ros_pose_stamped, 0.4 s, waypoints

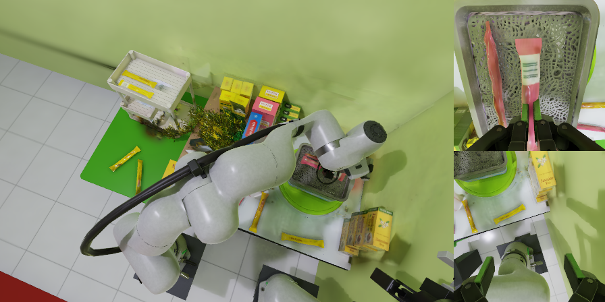R 149 -369 506, 25 -7 -97, -26 -96 0, 91. L 495 -243 218, 0 2 -100, -100 4 0, 10. Camera 107 26 1134, 33 12 -93, 34 -94 0
right_pose: {position: {x: 0.1492, y: -0.3686, z: 0.5065}, orientation: {x: 0.983, y: -0.131, z: 0.131, w: 0.018}}
right_gripper: {position: 0.0908}
left_pose: {position: {x: 0.4947, y: -0.2427, z: 0.2177}, orientation: {x: -0.691, y: 0.722, z: 0.008, w: 0.005}}
left_gripper: {position: 0.0099}

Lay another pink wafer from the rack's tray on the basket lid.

right_pose: {position: {x: 0.1493, y: -0.3686, z: 0.5065}, orientation: {x: 0.983, y: -0.132, z: 0.130, w: 0.018}}
left_pose: {position: {x: 0.5011, y: -0.2529, z: 0.1915}, orientation: {x: -0.695, y: 0.719, z: 0.000, w: 0.004}}
left_gripper: {position: 0.0090}
